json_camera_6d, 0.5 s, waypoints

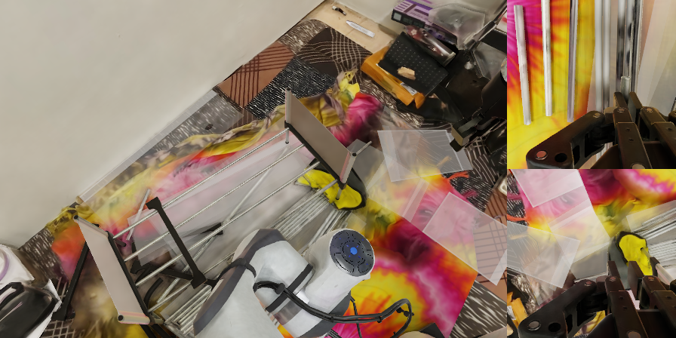R 382 -49 592, 1 45 89, -90 39 -18, 16. L 117 260 778, -7 42 91, -77 -60 21, 8. Camera 890, 0 -44 -90
{"right": {"position": [0.382, -0.049, 0.592], "rotation": [0.429, 0.806, -0.407, -0.903, 0.388, -0.183], "gripper": 0.016}, "left": {"position": [0.117, 0.260, 0.778], "rotation": [-0.630, 0.686, -0.364, -0.773, -0.597, 0.214], "gripper": 0.008}}

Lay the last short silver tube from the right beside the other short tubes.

{"right": {"position": [0.382, -0.049, 0.592], "rotation": [0.429, 0.806, -0.407, -0.903, 0.389, -0.183], "gripper": 0.016}, "left": {"position": [0.147, 0.323, 0.748], "rotation": [-0.645, 0.685, -0.338, -0.764, -0.596, 0.249], "gripper": 0.000}}
